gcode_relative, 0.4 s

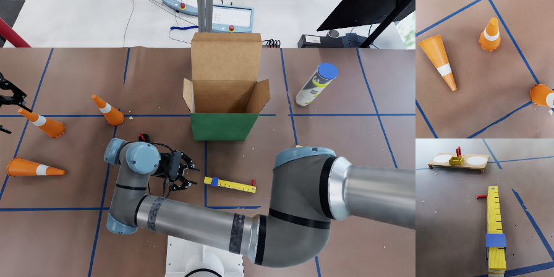R 313 31 55, -14 -74 -66, -98 19 0, 46. L 426 491 324, 0 0 -100, 86 -51 0, 68. Camera 188 -8 796, 35 -1 -94, -2 -100 1

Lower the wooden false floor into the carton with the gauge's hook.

T1 G91 G1 X-2.9 Y-14.2 Z-12.6 A0.0 B0.0 C-0.4 S45.8
T2 G91 G1 X-0.3 Y-0.3 Z-0.1 A0.0 B0.0 C0.0 S68.0
